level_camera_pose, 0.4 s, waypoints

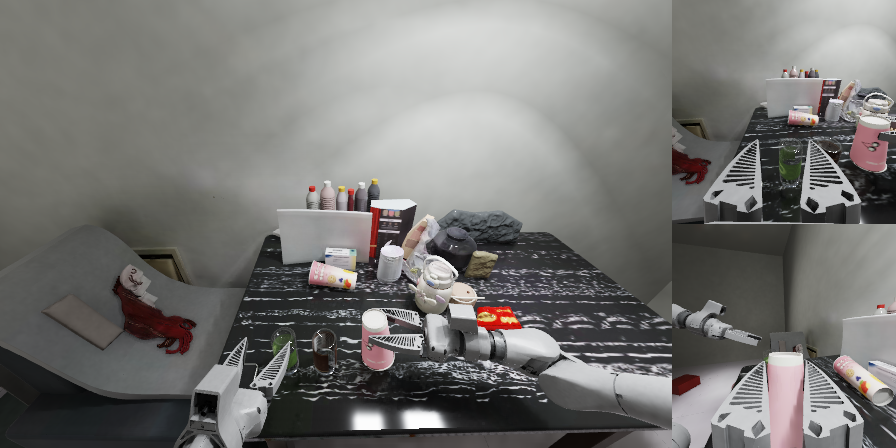R 99 522 365, -98 3 21, 21 2 98, 66. L -148 505 299, 10 34 93, 99 0 -11, 84. Base. Camera 676, 0 54 84, 100 0 0
R525631341402503521521502598066 L463626325510534593599500489084 B500500500

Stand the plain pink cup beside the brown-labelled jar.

R525637339405488530531499595064 L463626325510534593599501489085
